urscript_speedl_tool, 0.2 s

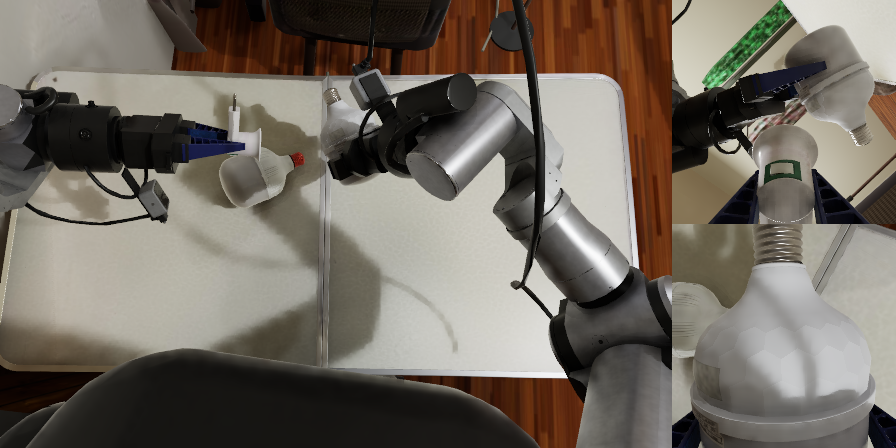R 35 683 256, -40 85 34, 85 21 48, 94. L -138 589 231, 97 23 1, -18 74 65, 33. Camera 858, 0 98 19, 100 0 0

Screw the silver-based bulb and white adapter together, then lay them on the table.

speedl(in_tool([0.046, -0.016, -0.059, -0.11, 0.25, -1.47]), a=5) # right
rq_move(123) # right
speedl(in_tool([-0.048, 0.023, -0.030, -0.04, 0.11, -1.60]), a=5) # left
rq_move(255) # left
